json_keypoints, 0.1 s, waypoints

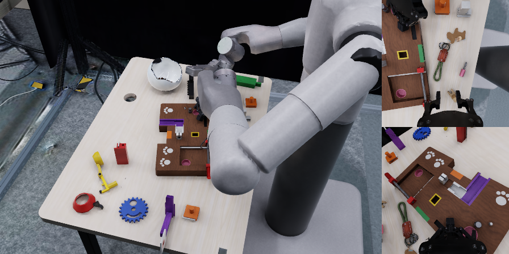R 362 -71 43, 26 65 -71, 81 -55 -20, 0. L 243 68 103, -7 -20 -98, -98 -18 11, 34. Camera 167 853 984, 17 -67 -72, -97 -24 0
{"right": {"points": [330.0, -149.5, 127.8, 353.6, -65.5, 44.8, 369.8, -76.4, 40.8]}, "left": {"points": [251.2, 92.1, 220.8, 216.5, 63.5, 106.3, 269.2, 73.1, 100.6]}}

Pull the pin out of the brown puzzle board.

{"right": {"points": [327.8, -150.4, 124.7, 351.0, -67.2, 40.8, 367.2, -78.2, 36.7]}, "left": {"points": [264.4, 113.3, 220.2, 233.0, 91.8, 103.4, 284.5, 102.3, 99.5]}}
